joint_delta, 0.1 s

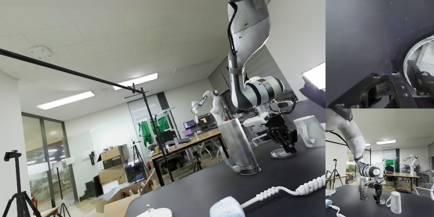R joints 10 47 -14 -104 20 146 70, 626 -55 31, -3 0 -100, 100 2 -3, 19. Camera 21 411 263, 98 -3 21, 5 -94 -34

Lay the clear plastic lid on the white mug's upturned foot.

R495514505508513520492500
